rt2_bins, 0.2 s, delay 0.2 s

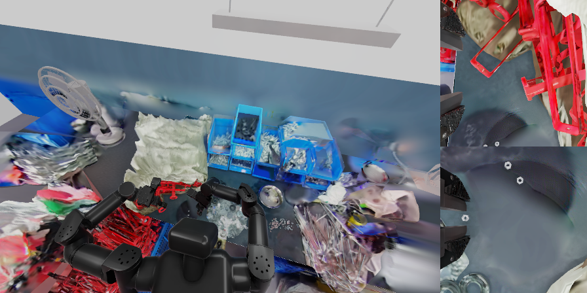R 393 28 20, 6 8 -99, 82 -57 1, 21. L 379 309 139, 17 -3 -98, -18 -98 0, 58. Camera -48 -65 1234, 66 -2 -75, 1 -100 3

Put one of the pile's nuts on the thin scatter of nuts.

0 129 127 129 128 128 128 252 128 128 128 128 128 128 74
